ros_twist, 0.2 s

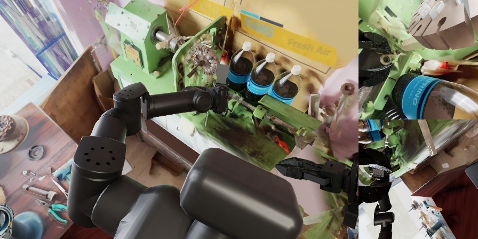R 346 -119 362, 2 84 -54, -80 34 49, 26. L 651 206 162, 66 25 -71, 36 -93 0, 26. Camera -17 32 1067, 43 24 -87, 49 -87 0

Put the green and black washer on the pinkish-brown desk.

right_twist: {linear: {x: 0.000, y: 0.000, z: 0.000}, angular: {x: 0.00, y: 0.00, z: 0.00}}
right_gripper: {position: 0.026}
left_twist: {linear: {x: -0.038, y: 0.005, z: 0.036}, angular: {x: -0.01, y: 0.04, z: 0.00}}
left_gripper: {position: 0.018}
